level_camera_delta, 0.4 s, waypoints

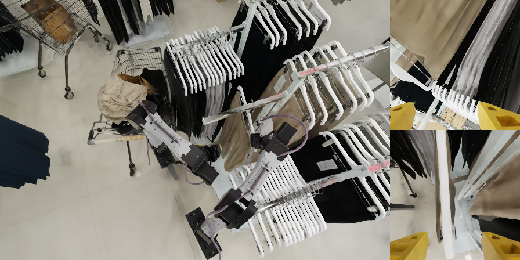R 291 892 313, -1 84 55, 99 -5 10, 46. L 68 905 267, 43 69 58, -88 46 10, 53. Camera 2122, 0 93 36, 100 0 0

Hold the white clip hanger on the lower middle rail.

R489536520494494505499 L504542496527511513501
